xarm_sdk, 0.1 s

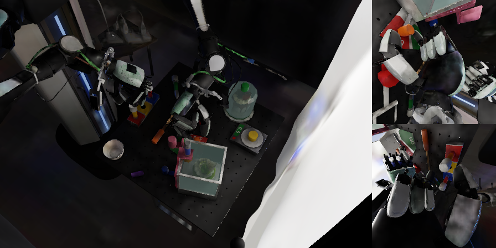R 277 -59 118, -14 23 -96, -86 -50 0, 48, tips 41 109 69, 45 35 76, 24 75 5, 38 75 -8, 53 71 -22. L 503 -10 43, 46 -22 -86, -41 -91 1, 34, tips 21 -102 76, 22 -42 77, 16 -73 12, 32 -74 0, 49 -73 -10. Camera 724 -396 902, -28 41 -87, 82 57 0
right.set_servo_cartesian([276.7, -59.0, 118.3, 180.0, 15.6, -59.8])
right.set_gripper_position(420)
right.move_thumb(41.3, 108.8, 68.7)
right.move_index(44.5, 35.1, 76.0)
right.move_middle(24.3, 74.7, 5.0)
right.move_ring(37.6, 74.8, -8.4)
right.move_little(52.6, 71.2, -21.9)
left.set_servo_cartesian([502.7, -9.8, 42.9, 179.4, -30.2, -24.2])
left.set_gripper_position(305)
left.move_thumb(21.0, -101.7, 75.5)
left.move_index(22.0, -42.2, 77.5)
left.move_middle(16.1, -73.3, 12.5)
left.move_ring(32.2, -74.0, 0.1)
left.move_little(49.2, -72.9, -10.0)

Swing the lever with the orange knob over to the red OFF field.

right.set_servo_cartesian([278.3, -59.7, 108.0, 180.3, 15.4, -59.8])
right.set_gripper_position(430)
right.move_thumb(41.2, 109.5, 68.8)
right.move_index(44.5, 34.3, 76.1)
left.set_servo_cartesian([500.0, -8.8, 55.9, 179.6, -30.2, -23.8])
left.set_gripper_position(387)
left.move_thumb(21.0, -102.0, 75.6)
left.move_index(22.0, -41.9, 77.5)
